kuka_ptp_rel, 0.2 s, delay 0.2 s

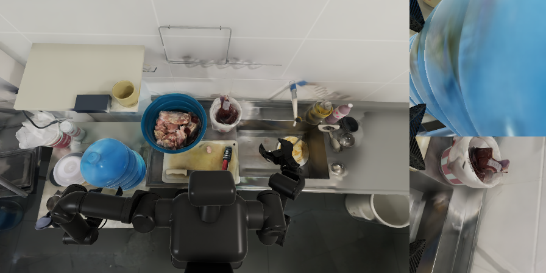R joints 20 -8 -27 -154 17 71 58, 375 -327 369, 78 23 -58, 29 -96 1, 95. L joints 50 99 -67 -100 93 -78 2, 130 566 211, 71 2 -70, 3 -100 0, 95. Camera 41 12 1506, 29 1 -96, 1 -100 0

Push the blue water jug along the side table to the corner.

L: PTP_REL {A1 1.68, A2 -1.46, A3 -2.46, A4 0.65, A5 -1.03, A6 -0.85, A7 -0.06}
